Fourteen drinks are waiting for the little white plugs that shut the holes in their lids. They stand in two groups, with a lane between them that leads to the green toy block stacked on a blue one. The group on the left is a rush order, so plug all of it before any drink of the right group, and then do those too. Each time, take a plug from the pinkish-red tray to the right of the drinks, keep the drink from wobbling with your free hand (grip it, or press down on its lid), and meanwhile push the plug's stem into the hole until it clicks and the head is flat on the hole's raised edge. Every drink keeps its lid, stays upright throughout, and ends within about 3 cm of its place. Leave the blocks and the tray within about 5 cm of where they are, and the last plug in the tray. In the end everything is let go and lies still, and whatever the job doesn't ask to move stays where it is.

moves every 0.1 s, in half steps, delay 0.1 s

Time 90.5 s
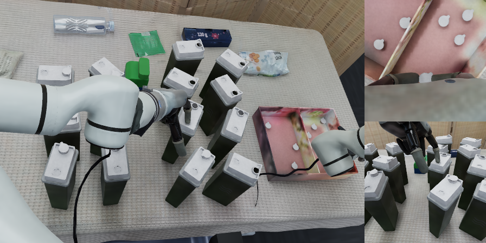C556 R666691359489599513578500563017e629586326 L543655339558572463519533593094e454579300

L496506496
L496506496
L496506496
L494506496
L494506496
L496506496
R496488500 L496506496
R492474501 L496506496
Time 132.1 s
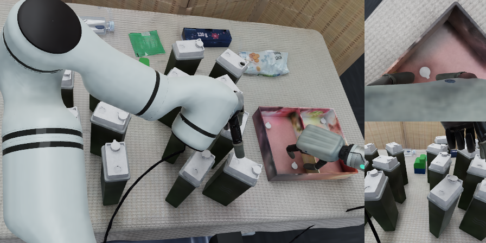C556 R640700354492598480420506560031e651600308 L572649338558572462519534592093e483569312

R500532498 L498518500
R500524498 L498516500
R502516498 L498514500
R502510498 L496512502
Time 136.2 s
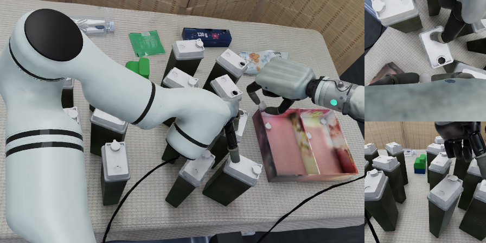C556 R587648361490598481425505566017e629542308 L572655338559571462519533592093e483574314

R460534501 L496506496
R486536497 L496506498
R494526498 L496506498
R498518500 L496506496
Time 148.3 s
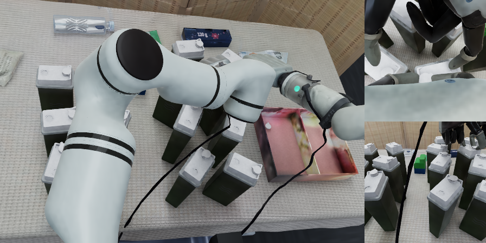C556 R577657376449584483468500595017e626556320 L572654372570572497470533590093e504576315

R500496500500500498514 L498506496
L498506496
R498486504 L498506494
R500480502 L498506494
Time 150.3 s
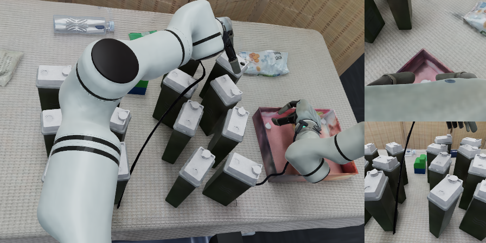C556 R624692384447572544565500576031e625594327 L573648394570568480502526597093e499583316

R498496504
R498496504
R498496504
R498496502
hold
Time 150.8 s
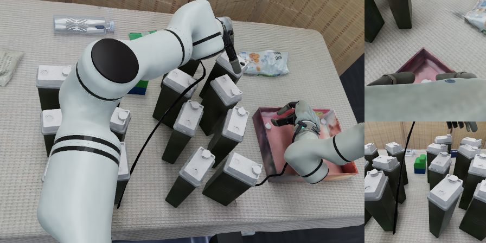C556 R624692385447572545565500576031e625595327 L573648394571568480502526597093e499583316

hold
hold
R500510502 L500502500
R500522502 L500506500
R498540498 L500514500
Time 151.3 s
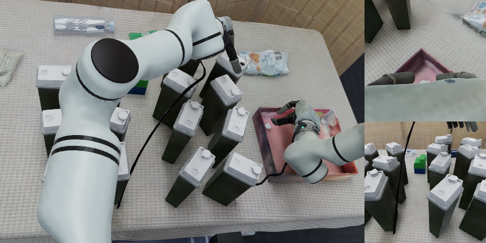C556 R624693385447572545565499576031e625597326 L573648394571568480502526597093e499583316

R498548496 L500518500
R498548496 L498520500
R498544496 L498520502
R498534496 L496522500
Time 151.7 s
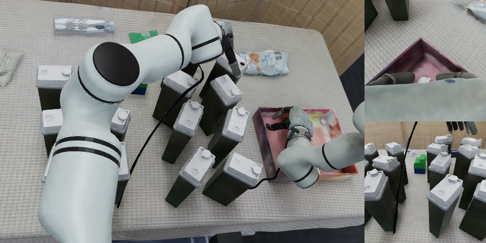C556 R624701385447572546565499576031e624604325 L574651394571568480502526597093e500585316

R500526496 L496520500
R500516498 L498518500
R500510496 L500514500
R500506498498498500491 L498510500
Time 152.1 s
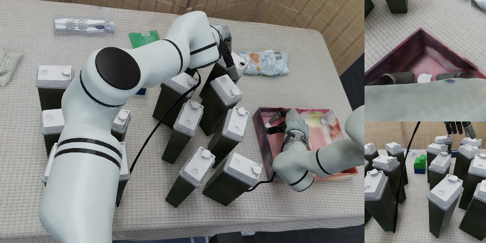C556 R624706385447572545565500576031e623608323 L574654394571568480502526597093e500587316

R500504498498500500491 L496506502
R500500500500500500482 L496504502
R502498500500500498483
R500500500500500498490
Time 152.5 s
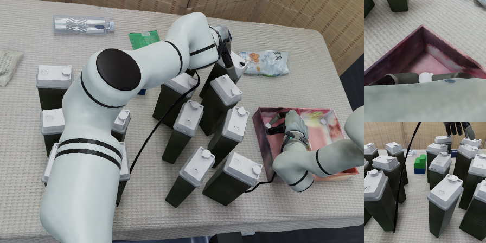C556 R624706385447572545565500576017e623608323 L574655394571568480502525597093e500587316

R500500500500500500494
R500500500500500500494
R498492500500500500494 L500504500
R500482500 L500506500
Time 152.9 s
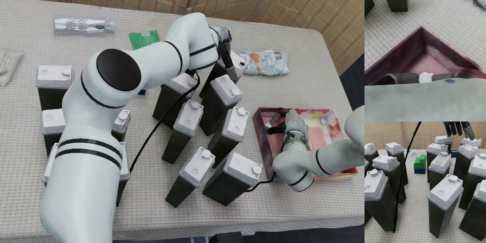C556 R624706385447572545565500576017e623607324 L573655394571568480502526597093e500588316

R500456502 L500508498
R502438502 L498508498
R502432504 L496508496
R502434504 L496508494
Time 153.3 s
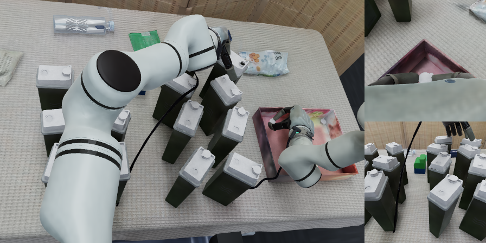C556 R624697384447572544564500576017e625601325 L574655394571567481502525597093e500588316

R500460504 L496508496
R500484504 L498508496
L498508496
L498508496
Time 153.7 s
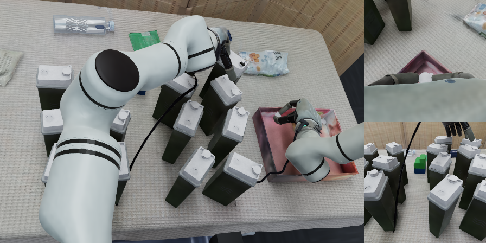C556 R624691385447572545565500576017e626594326 L573656394571567481502525597093e500588316

L498508496
L498506496
L498506496
L498506496
R500488500 L498506496
R498474500 L498506496
R483442509500496500490 L498506498
R469420514500492500490 L498506498
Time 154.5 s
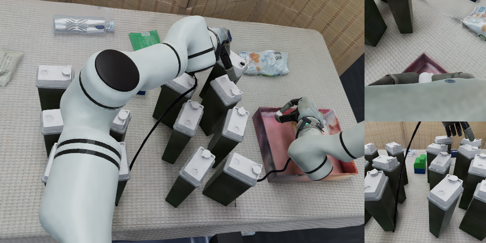C556 R623687385447572544564501577017e627590326 L573656394571568481503525597093e500588316

R444402526502486500490 L498506496
R430398529502482500490 L498506496
R414396534502480502490 L498506496
R414402536502480502490 L498506496
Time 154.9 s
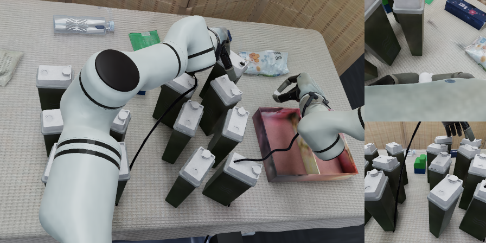C556 R611668389443573538556500583017e625573326 L573656394571567481503525597093e500588316

R406410537502478504490 L498506496
R406416539502478502490 L498506496
R418442534500482502490 L498506496
R428462531500486502490 L498506498
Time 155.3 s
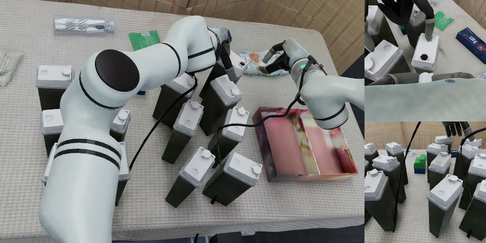C556 R593651396438573529542500591017e620560324 L573656394571568481503525597093e500588316

R455502517500490502490 L498506498
R473528512500494502490 L498506496
R494542500 L498506496
R500530500 L498506496
